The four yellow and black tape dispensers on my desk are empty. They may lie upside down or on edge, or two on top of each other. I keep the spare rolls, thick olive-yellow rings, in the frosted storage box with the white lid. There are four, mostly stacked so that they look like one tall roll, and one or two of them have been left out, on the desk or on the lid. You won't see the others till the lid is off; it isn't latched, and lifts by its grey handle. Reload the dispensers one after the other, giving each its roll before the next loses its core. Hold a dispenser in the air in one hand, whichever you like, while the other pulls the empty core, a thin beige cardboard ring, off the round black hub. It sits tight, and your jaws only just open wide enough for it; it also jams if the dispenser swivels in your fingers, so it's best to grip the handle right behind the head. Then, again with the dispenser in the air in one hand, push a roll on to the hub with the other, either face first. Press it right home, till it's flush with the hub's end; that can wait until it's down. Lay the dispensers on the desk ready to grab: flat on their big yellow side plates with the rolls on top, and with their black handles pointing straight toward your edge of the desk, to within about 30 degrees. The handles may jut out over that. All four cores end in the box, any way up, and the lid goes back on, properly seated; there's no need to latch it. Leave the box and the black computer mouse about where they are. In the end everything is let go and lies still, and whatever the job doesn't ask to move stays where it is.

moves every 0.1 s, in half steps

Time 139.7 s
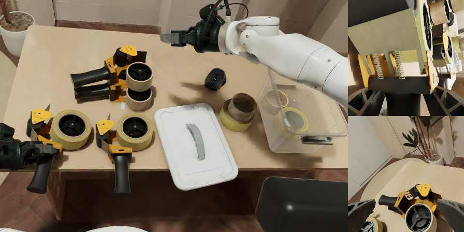C554 R521643418421546540560542568086e614593328 L453703350574557536560420501046e435615275

L499504494497500499511
L498504492
L496504493
L498506492
L499504494
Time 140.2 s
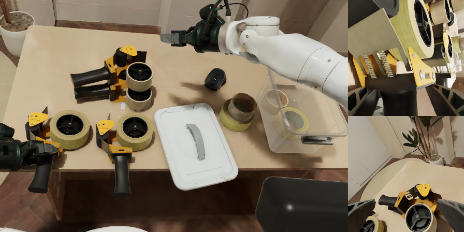C554 R521643418421546540560542568086e614593328 L453703350574557535560420502053e435615275

L498502496
hold
hold
hold
hold
L481486485
